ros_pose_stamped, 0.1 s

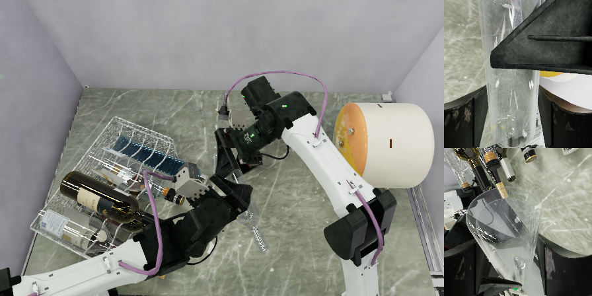R 299 26 226, -19 69 -70, 43 -58 -69, 61. L 256 -4 220, 85 -34 -40, 13 -59 79, 61. Camera -14 12 900, 50 3 -87, 4 -100 -2
right_pose: {position: {x: 0.2995, y: 0.0259, z: 0.2262}, orientation: {x: -0.890, y: -0.239, z: 0.000, w: 0.389}}
right_gripper: {position: 0.0611}
left_pose: {position: {x: 0.2555, y: -0.0038, z: 0.2201}, orientation: {x: 0.790, y: 0.274, z: 0.416, w: 0.358}}
left_gripper: {position: 0.0612}

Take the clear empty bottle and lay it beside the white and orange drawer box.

right_pose: {position: {x: 0.2968, y: 0.0247, z: 0.2260}, orientation: {x: -0.891, y: -0.235, z: 0.012, w: 0.388}}
right_gripper: {position: 0.0202}
left_pose: {position: {x: 0.2561, y: -0.0028, z: 0.2188}, orientation: {x: 0.791, y: 0.274, z: 0.416, w: 0.356}}
left_gripper: {position: 0.0209}
